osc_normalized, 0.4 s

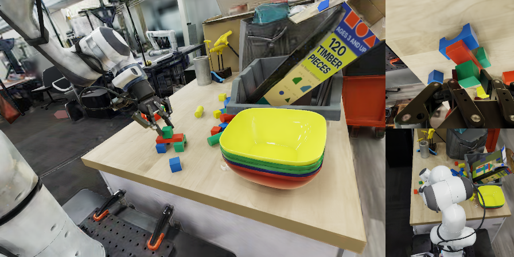R 388 -26 72, -14 -51 -85, 97 -26 0, 40. Camera -24 -416 356, 72 50 -48, 47 -86 -19

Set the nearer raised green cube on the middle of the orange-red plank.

[-0.001, -0.003, -0.003, 0.000, 0.000, 0.000, 0.86]
